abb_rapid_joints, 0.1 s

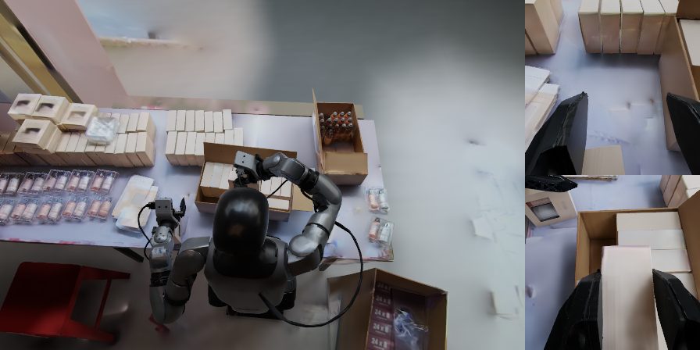R joints -81 -38 39 -11 62 65 30, 269 66 197, 4 76 -64, 100 -7 -1, 33. L joints 37 23 42 -53 -44 39 -7, 201 276 122, 93 8 -36, 8 -100 0, 55. Camera -167 -37 1058, 46 2 -89, 7 -100 1
T_ROB_R: MoveAbsJ [-80.6,-38.0,39.5,-10.6,61.8,64.5,29.7], vmax, fine, tool0;
T_ROB_R: g_MoveTo 33.4;
T_ROB_L: MoveAbsJ [36.7,22.5,42.2,-53.2,-43.9,38.6,-6.6], vmax, fine, tool0;
T_ROB_L: g_MoveTo 55.1;

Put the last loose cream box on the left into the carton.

T_ROB_R: MoveAbsJ [-82.2,-36.7,40.5,-9.0,60.5,63.7,30.7], vmax, fine, tool0;
T_ROB_R: g_MoveTo 0.0;
T_ROB_L: MoveAbsJ [40.5,14.1,41.8,-52.2,-39.1,30.5,-7.9], vmax, fine, tool0;
T_ROB_L: g_MoveTo 55.9;
